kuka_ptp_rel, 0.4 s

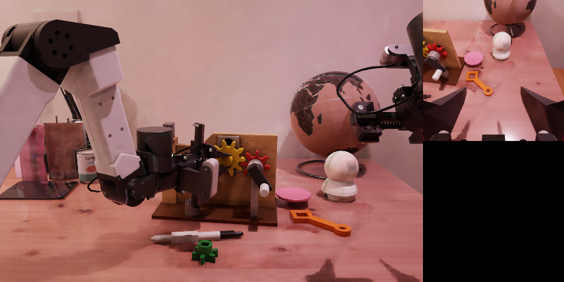R joints 10 33 35 -35 8 5, 245 -283 213, 82 2 -57, 2 -100 -1, 74. L joints -35 126 52 73 12 95, 422 -34 125, 68 -74 -3, -2 -6 100, 22. Camera -338 -16 350, 97 1 -23, 2 -100 0

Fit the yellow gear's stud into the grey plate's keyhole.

R: GRIP(75.6)
L: PTP_REL {A1 0.09, A2 2.20, A3 0.16, A4 2.08, A5 0.09, A6 0.00}
L: GRIP(0.0)
